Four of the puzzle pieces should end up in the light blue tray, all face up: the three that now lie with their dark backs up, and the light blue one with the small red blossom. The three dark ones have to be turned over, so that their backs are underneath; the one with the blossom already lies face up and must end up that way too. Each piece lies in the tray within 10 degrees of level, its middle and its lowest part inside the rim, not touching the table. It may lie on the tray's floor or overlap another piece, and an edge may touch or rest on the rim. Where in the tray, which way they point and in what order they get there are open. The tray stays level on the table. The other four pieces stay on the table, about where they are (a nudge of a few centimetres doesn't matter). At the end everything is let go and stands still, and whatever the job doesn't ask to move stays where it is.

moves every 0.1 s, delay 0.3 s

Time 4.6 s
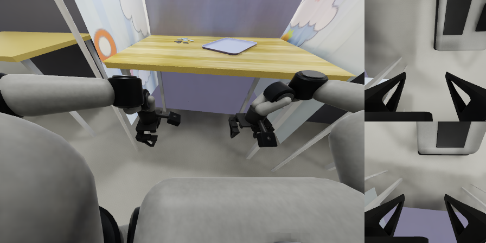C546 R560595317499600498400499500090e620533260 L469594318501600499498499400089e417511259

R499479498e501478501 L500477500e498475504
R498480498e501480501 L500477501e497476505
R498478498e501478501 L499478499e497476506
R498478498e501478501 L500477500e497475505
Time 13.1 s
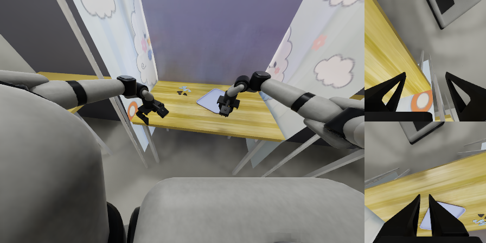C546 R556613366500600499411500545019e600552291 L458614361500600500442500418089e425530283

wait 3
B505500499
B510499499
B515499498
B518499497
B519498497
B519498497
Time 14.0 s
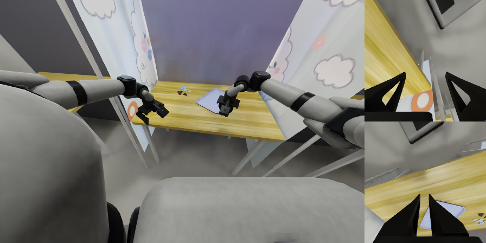C546 R557612368500600499411500545019e600551292 L458614362500600500442500418089e425530285

B519498497
B519498497
B519498497
B519498497
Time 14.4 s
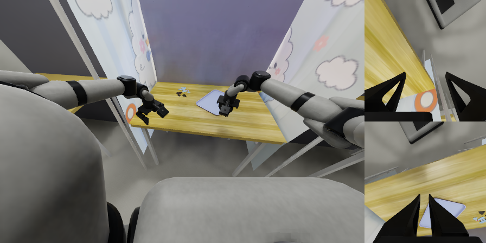C546 R556610371500600499410500543019e601549296 L458612363500600500444500417089e426527285

B519498497
B519498497
B519498497
B519498497
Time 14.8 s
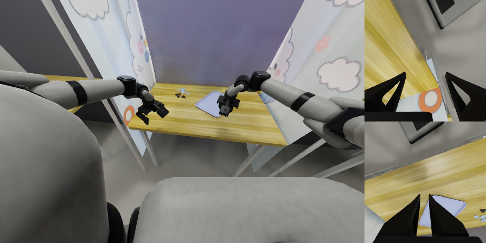C546 R560614375500600499411500545019e603553299 L461616369500600500442500418089e428531291

B519498497
B519498497
B519498497
B519498497
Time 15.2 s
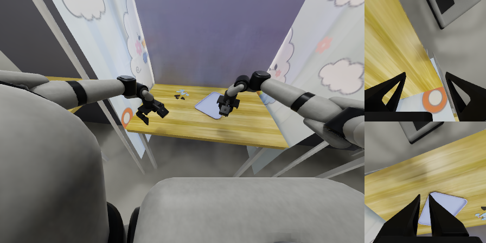C546 R559610370500600499411500546019e601549294 L461612365500600500441500419089e426527288

B519498497
B519498497
B519498497
B519498497
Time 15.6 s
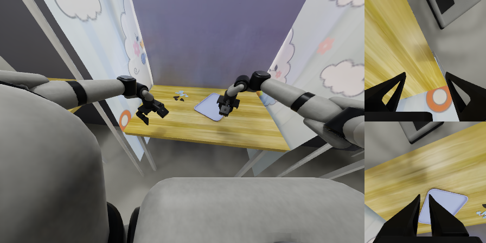C546 R561614370500600499411500546019e603553294 L462616365500600500441500419089e428531288

B519498497
B519498497
B519498497
B519498498
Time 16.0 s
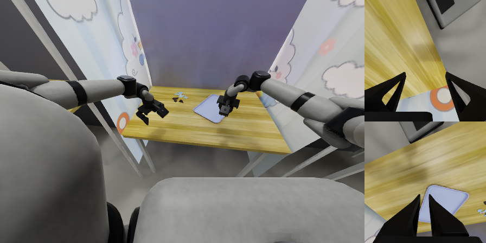C546 R556611369500600499411500545019e599550294 L458613363500600500442500418089e425528286

B519498498
B519498497
B519498497
B519498497
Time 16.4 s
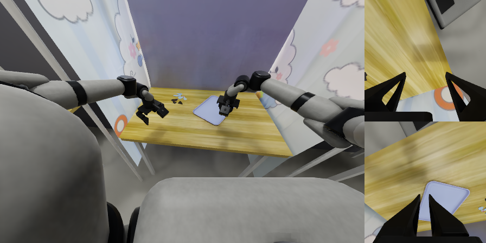C546 R558611369500600499410500544019e602550294 L460613363500600500443500418089e427528285

B519497497
B519497497
B519498497
B519498497
